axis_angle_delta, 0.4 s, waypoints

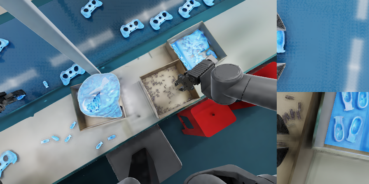R 196 -463 34, 0 0 -100, -98 -19 0, 22. L 599 355 32, 42 7 -91, 17 -99 0, 55. Camera 188 -196 701, 15 -7 -99, -49 -87 -1

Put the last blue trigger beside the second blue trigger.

right position: 0.0 0.2 -1.1; rotation: -0.74 0.00 -0.68 0.5; gripper: 1.5
left position: 0.2 1.2 -1.4; rotation: 0.03 -0.03 1.00 2.0; gripper: 5.6
